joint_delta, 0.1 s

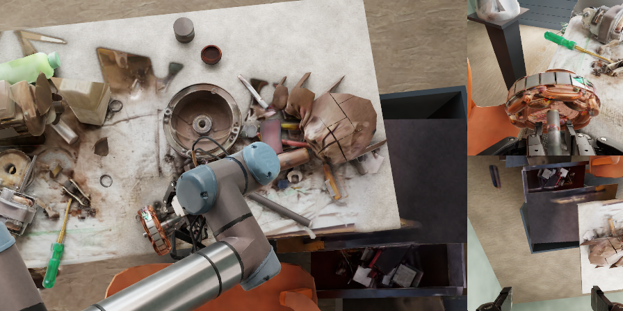R joints 44 -126 110 -94 -70 -41, 375 -504 433, 48 -1 -88, 1 100 0, 88. L joints 33 -55 90 -81 -87 4, 370 133 42, -33 60 -73, 88 48 0, 29. Camera 274 -12 1276, 20 1 -98, 5 -100 0

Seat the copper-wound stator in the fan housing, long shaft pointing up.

L501497509493500500501
